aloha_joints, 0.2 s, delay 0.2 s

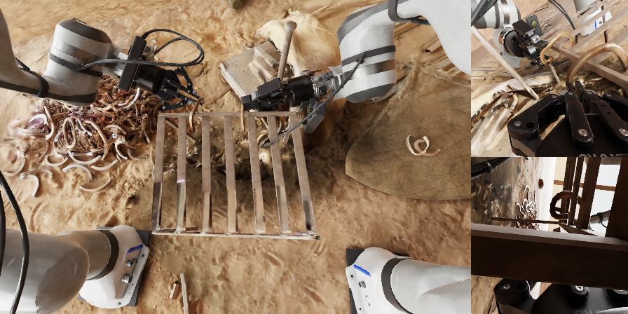R joints 11 21 9 -129 89 99 -65, 405 24 214, -26 96 -9, -13 6 99, 36. L joints -4 14 5 -133 -68 94 -5, 416 155 200, -26 -92 -28, -84 36 -41, 8. Camera 89 5 702, 32 7 -95, 8 -100 -4
[-0.077, 0.248, 0.094, -2.317, -1.186, 1.633, -0.088, 0.09, 0.185, 0.368, 0.149, -2.256, 1.553, 1.725, -1.134, 0.41]

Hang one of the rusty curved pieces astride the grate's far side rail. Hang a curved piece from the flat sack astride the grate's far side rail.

[-0.078, 0.284, 0.090, -2.303, -1.192, 1.640, -0.067, 0.00, 0.184, 0.408, 0.145, -2.231, 1.544, 1.725, -1.151, 0.00]
